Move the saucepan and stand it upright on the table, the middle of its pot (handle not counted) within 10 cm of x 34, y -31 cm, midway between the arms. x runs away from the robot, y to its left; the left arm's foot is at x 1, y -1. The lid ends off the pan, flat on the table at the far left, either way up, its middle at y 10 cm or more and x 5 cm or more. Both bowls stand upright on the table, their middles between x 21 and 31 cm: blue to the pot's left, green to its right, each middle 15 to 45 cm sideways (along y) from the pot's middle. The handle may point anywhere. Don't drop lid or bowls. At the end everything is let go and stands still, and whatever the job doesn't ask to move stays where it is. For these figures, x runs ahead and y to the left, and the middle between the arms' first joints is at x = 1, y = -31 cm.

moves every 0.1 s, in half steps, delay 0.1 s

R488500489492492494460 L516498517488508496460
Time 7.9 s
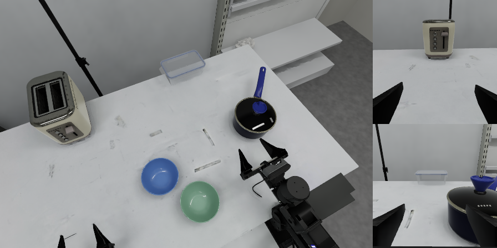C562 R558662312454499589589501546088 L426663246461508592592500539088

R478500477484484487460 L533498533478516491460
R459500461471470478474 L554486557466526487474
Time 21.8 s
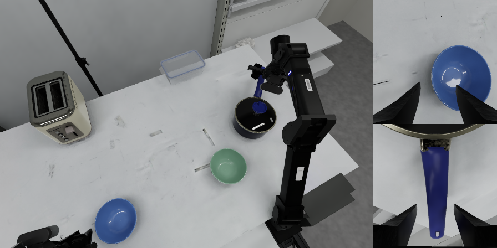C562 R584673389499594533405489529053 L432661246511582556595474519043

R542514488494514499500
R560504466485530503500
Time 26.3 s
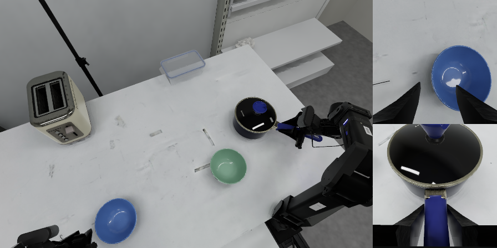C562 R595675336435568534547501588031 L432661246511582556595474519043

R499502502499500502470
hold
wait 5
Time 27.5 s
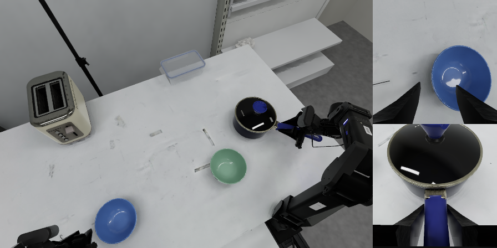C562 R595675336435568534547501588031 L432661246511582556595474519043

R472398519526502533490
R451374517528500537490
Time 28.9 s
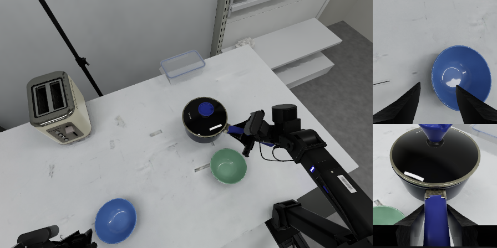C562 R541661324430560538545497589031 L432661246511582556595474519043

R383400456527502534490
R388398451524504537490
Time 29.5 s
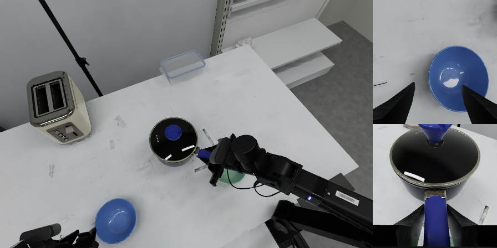C562 R513660299428559536546501589031 L435660249514582556596474514077

R414414458510516541490 L563470571508524511507
R432426483512516542490 L572464582510528512500
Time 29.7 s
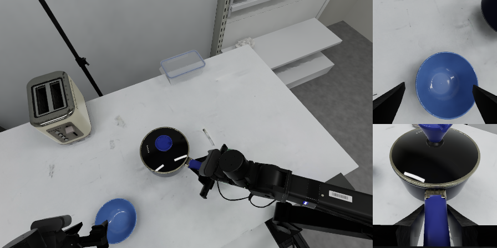C562 R506662291428560535545502589031 L442657255517581557597477503084

R445438506512516542490 L573464585511528514500
R459450524514516539490 L576466589511528514500
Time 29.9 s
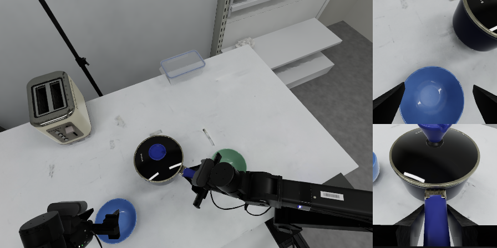C562 R503666287427560534546504589031 L450653263520580557598481492084

R466456532516516535490 L576466589511528514500
R475454527513510527490 L576468589511528514500
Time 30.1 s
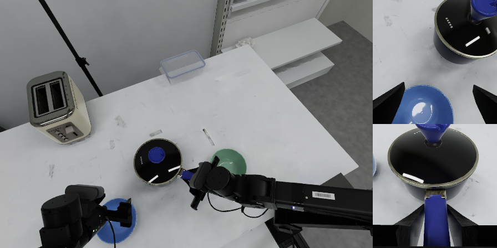C562 R504672288430561536548503588031 L458650272523579557597486481084

R477448522510508521490 L577470587511530514500
R484452519506506514490 L576476584511530514500
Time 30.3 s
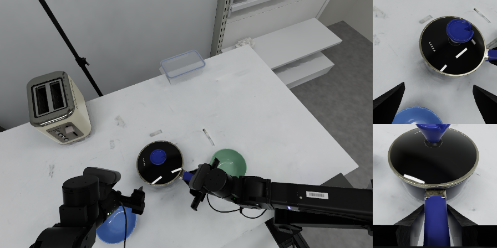C562 R504674287431563536548502588031 L466648280526579556595490471084

R494474512503504504490 L574480583511530513500
R505494507500504496490 L556496562508524511500
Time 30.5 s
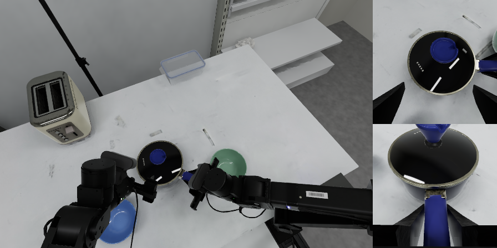C562 R504673288432564535548503588031 L474646288529578556592494461084

R515514501498502486490 L538508544507518508500
R514512503498502490529 L516510522503508506500
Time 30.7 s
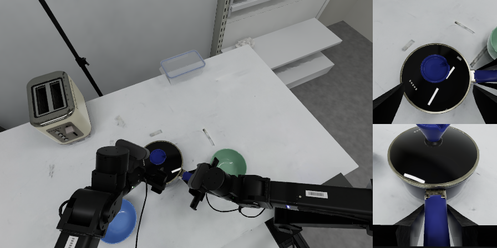C562 R504674287433566535548502588031 L477646291530578555590496456084

R511502505502504496529 L505502512
R508500506504504497524 L499498506
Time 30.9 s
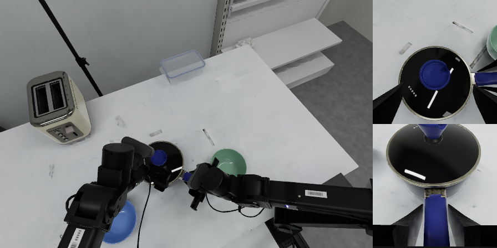C562 R505676287435569533548502588053 L479647293531578555589498454084

R502494510504504500506 L500500504
R502492510505504503500 L500502504
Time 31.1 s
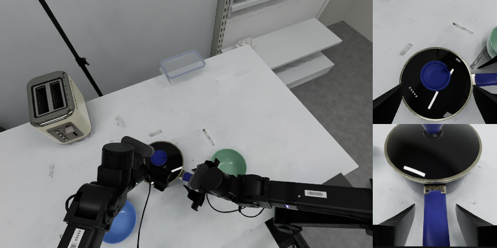C562 R505676287436569533548502588059 L479647293531578555589498454084

R500488509505504503500 L500502504
R500488509505504503500 L498502504
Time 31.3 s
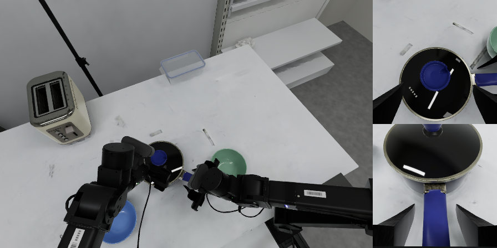C562 R506677287436569533548502588059 L479647293531578555589498454084

R500488509505504503500 L498502504
R500488509505502503500 L498502504
R500488509505502503500 L498502504
R500488509505504503500 L498502504
R500488509505504503500
R501488512505502503500
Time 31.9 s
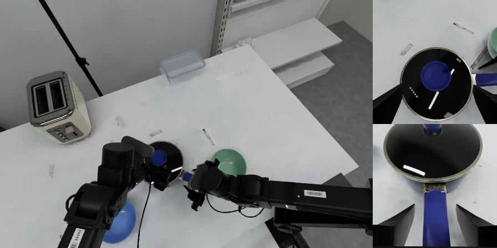C562 R506677287436569533548502588059 L479647293530578555589499454084

R501488512505502503500
R500488509505502503500
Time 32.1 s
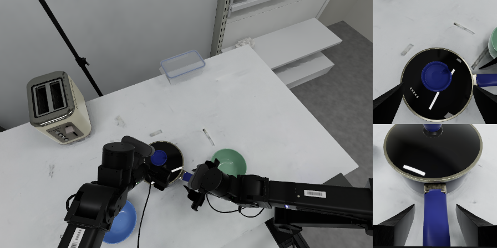C562 R506677287436569533548502588059 L478647294530578556589499454084

R500488509505502503500
R500486509505502503500
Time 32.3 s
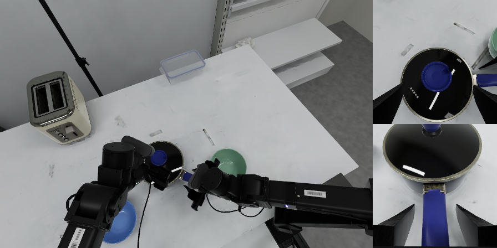C562 R506677287436570533548502588059 L478647294530578556589499454084

R500488509505502503500
R503464506505502503500 L497524501
R506438505507504504500 L495546502500498500500
R522414496507504504500 L502558517
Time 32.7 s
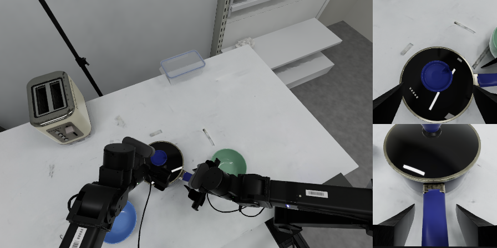C562 R506672286436569533548502588059 L478652293530578555589499454084

R540408487506504501500 L512554533
R561420478 L516546535
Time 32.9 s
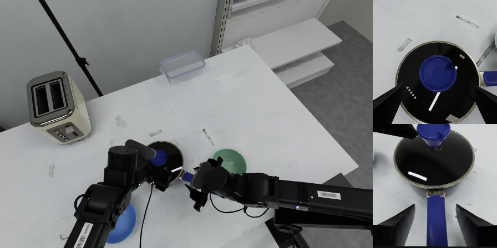C562 R509664284435568533547502588059 L479657296529578555589499454084

R573436472 L514540530
R566454478 L508520520503498499460
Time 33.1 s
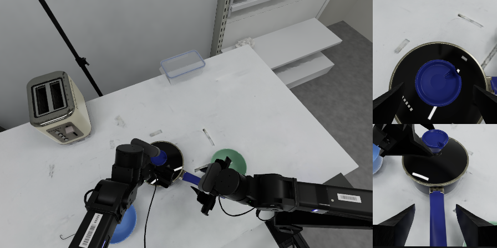C562 R513659282435568533547502588059 L480661298529578555589499454084

R552464486504506500500 L504508509501498498460
R528478499504506502500 L501500503501498498460
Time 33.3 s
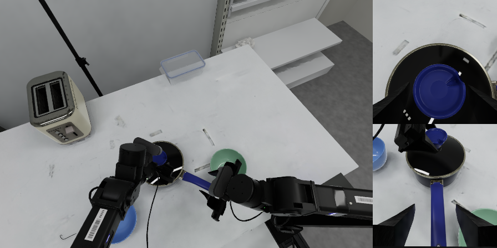C562 R519655278436569533547502588059 L481663300529578556589500454052

R512484506505504503500 L499500502501498498460
R503486511505504503500 L499500502501498498460
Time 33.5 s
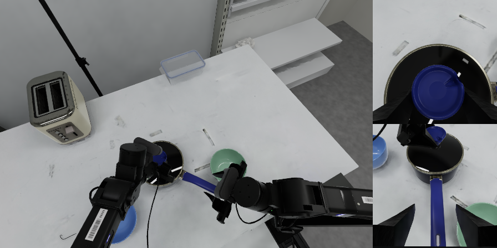C562 R521654278436569533548502588059 L481663300529578556589500454052

R502486510505504503500 L500500500500498500460
R502486510504504505500 L500480500
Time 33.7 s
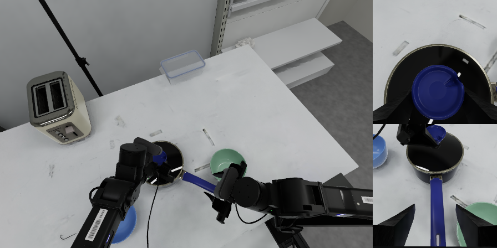C562 R521655278436570533548502588059 L481663300529577556589500454052

R503486511506504505500 L500460500
R502486510506504505500 L500440500
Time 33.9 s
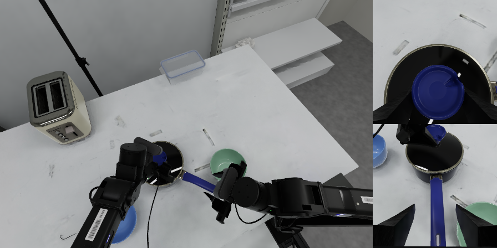C562 R521654278436569533548502588059 L481661299528579555589500454052

R502486510505504503500 L501426503
R502488510505504503500 L502446505
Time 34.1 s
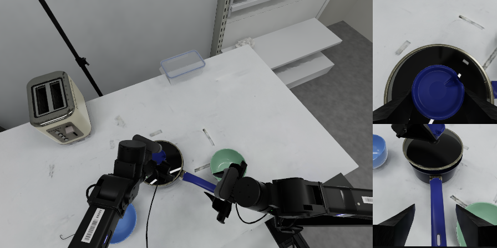C562 R521654278436570533548502588059 L481656299528579554589500454052

R502488510504504505500 L503472504
R502486510506504505500 L502488501
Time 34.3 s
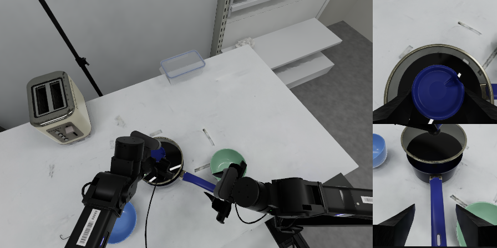C562 R521654278437570533548501588059 L481654299528579555589500454052

R502486510506504505500 L502486505
R502486510504504505500 L503484506505500496490
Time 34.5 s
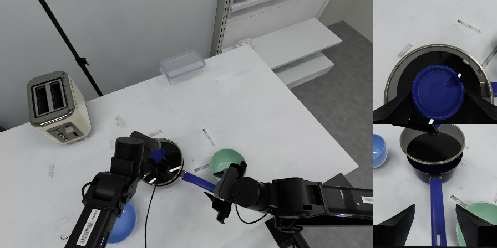C562 R521654278436570533548501588059 L481654299528579554589500454052

R502488510504504505500 L503484506505500496490
R502488510504504505500 L503484506505500496490
R500488509504502505500 L503482508505500496490
R500488509504502505500 L503482508506500497490
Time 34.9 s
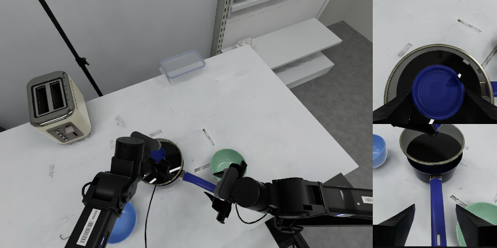C562 R521654278436570533548502588059 L481654299528579554589499454052

R501488507504502505500 L503486506505500496490
R501488507506502505500 L503488504
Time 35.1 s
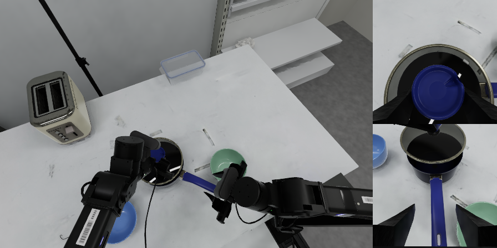C562 R521654278436570533548502588059 L480653299528579554589499454052

R502488510506504505500 L503488504
R502488510505504503500 L502488505
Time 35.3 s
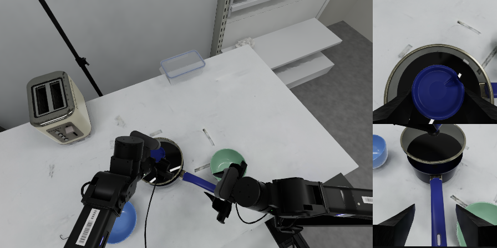C562 R521654278436569533548502588059 L480653299529579554589499454052

R502488510505504503500 L503490504
R502488510505504503500 L504488505
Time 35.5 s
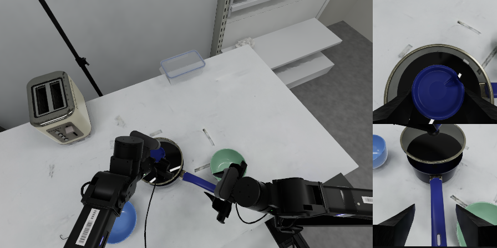C562 R521655278437570533548502588059 L480653299529579554589499454052

R502486510506504505500 L504488505
R502486510506504505500 L504488505
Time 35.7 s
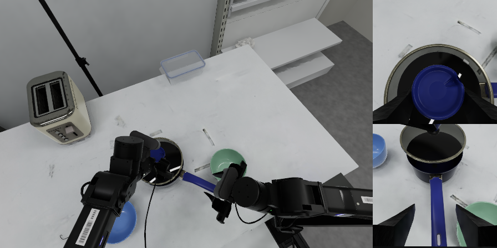C562 R521655278437570533548502588059 L480653299529579554589499455052

R502486510506504505500 L504488505
R502488510505504503500 L504488505
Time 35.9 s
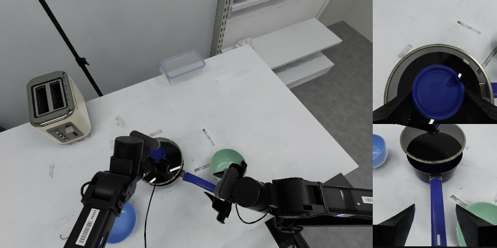C562 R521654278436570533548502588059 L480653299529579554589499455052

R502488510505504503500 L504488505
R502486510506504505500 L475490501505492498490
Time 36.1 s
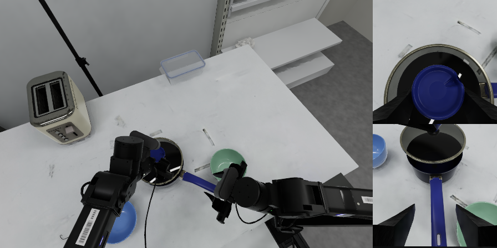C562 R521655278437570533548501588059 L481653299529579554589499455052

R502486510506504505500 L445494494503484499490
R502486510506504505500 L396502484502470501490
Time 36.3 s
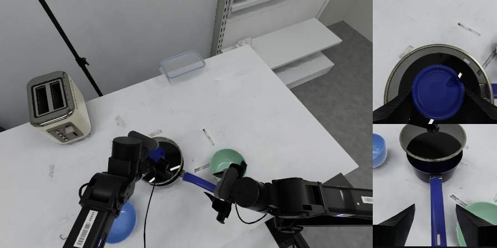C562 R521654278436570533548502588059 L478652299528578556590498457052

R502488510504504505500 L367508479501462503490
R502488510504504505500 L353510471501458503490
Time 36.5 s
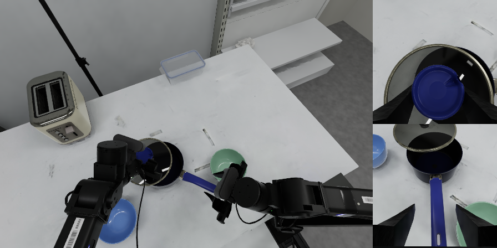C562 R521654278436569533548502588059 L464653297520578559595498469052

R500488509504502505500 L352510469502458501490
R500488509505502503500 L355512463500458500490
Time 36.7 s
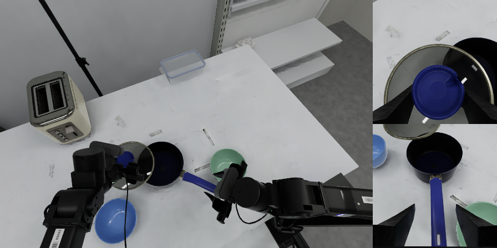C562 R521654278436570533548502588059 L450654293512578562599499483052

R500488509504502505500 L356514460500458500490
R502486510506504505500 L362514454502460501490
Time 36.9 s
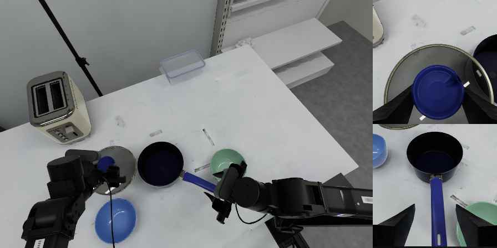C562 R521655278436570533548502588059 L439655291505578562600499494052

R500486509506502505500 L364516450502460501490
R502488510507504504500 L366518446502462501490
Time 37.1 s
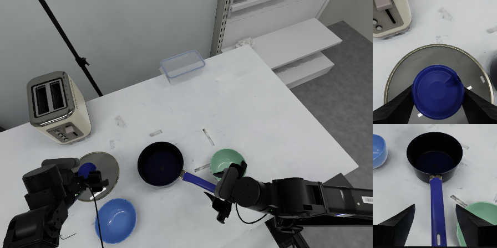C562 R521654278436570533548502588059 L425656286496578562600499508052

R502488510505504503500 L366520442502462501490
R502488510505504503500 L368522437502462501490
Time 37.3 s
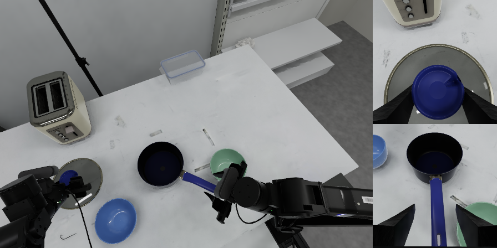C562 R521654278436570533548502588059 L408659279485578561597498526052

R502488510504504505500 L372522434501462503490
R502486510506504505500 L377526430499462502490
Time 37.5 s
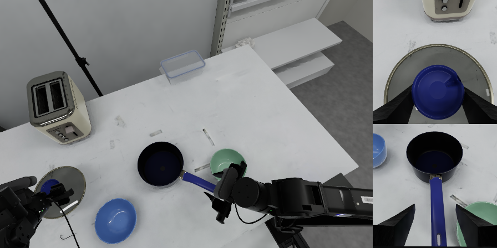C562 R521655278437570533548501588059 L395661272477578559592498539052

R502486510506502505500 L378528423500462500490
R502486510504502505500 L398544432500468500490
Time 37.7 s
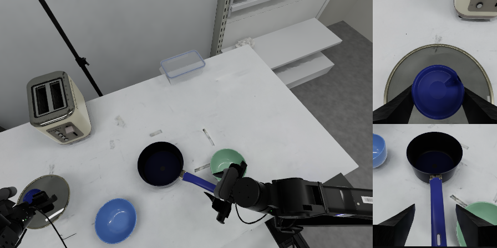C562 R521654278436569533548502588059 L383664264469578555586498551052

R500488509504504505500 L417558444499474502490
R500488509505502503500 L453570469499488502490
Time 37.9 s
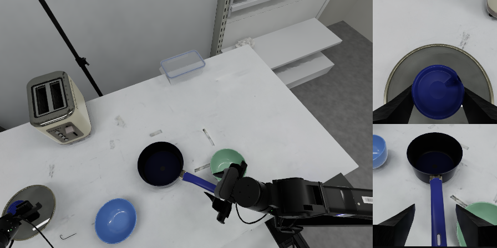C562 R521654278436570533548502588059 L375669259464578551581498559052

R502488510505504503500 L472574484
R502486510506504505500 L490560497
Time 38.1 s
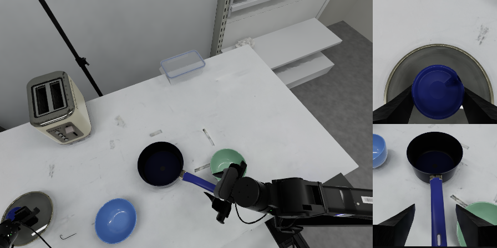C562 R521655278436570533548502588059 L373675257463578550579498561052

R502486510506504505500 L495544502
R502486510506504505500 L496520503503502504533
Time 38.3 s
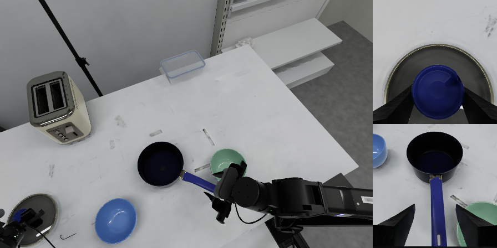C562 R521654278436570533548502588059 L372681256463578550579499561052

R502488510505502503500 L496506503501502503533
R502488510505502503500 L501508498498500499527
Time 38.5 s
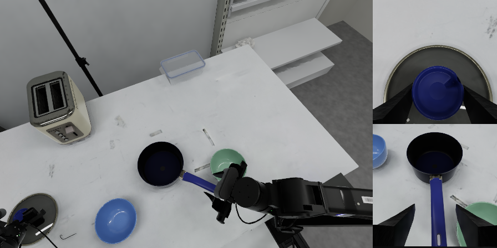C562 R521654278436570533548502588059 L371681257462576552580499560067

R502488510504504505500 L506514492496500495507
R503486508506502505500 L507516490496500495500
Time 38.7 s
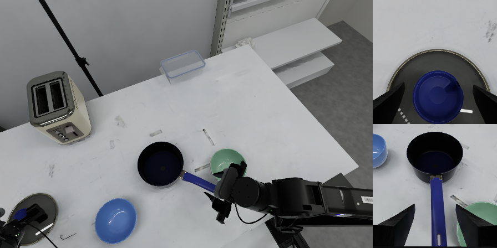C562 R521654278436570533548502588059 L371680258461576553580499560084

R502486510506502505500 L507516490496500495500
R502488510505504503500 L505516489496500495500
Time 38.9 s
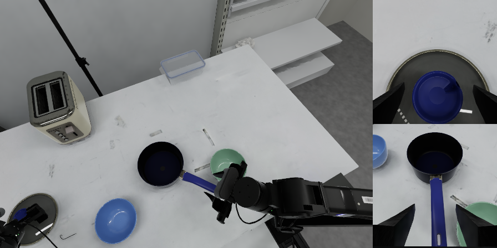C562 R521654278436569533548502588059 L371680258461575553580499560084

R500490509505504503500 L508516488494500495500
R502488510505504503500 L507516490494500495500
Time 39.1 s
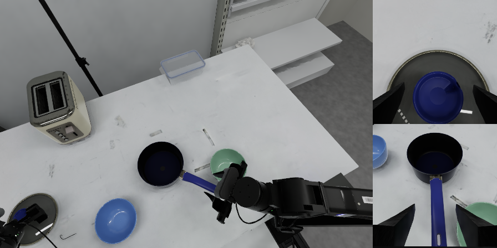C562 R521654278436570533548502588059 L371680258461575553580499560084

R502486510506504505500 L507518490493500496500
R502486510506504505500 L507518490493500496500
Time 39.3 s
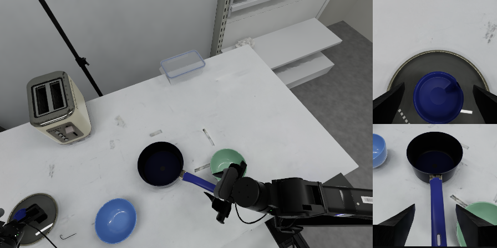C562 R521654278437570533548502588059 L371680258461575553580499560084

R502486510506504505500 L508518488493500496500
R502488510504504505500 L508518488494498495500
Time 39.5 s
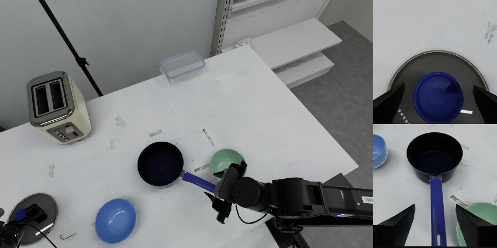C562 R521654278436569533548502588059 L371680258461575553580499560084

R502488510504504505500 L507518490494498495500
R502488510504504505500 L508518488494498495500
R502488510505502503500 L516494477494498495500
R500488509505502503500 L526470466494498495500
R501490507505502503500 L542448445494500495500
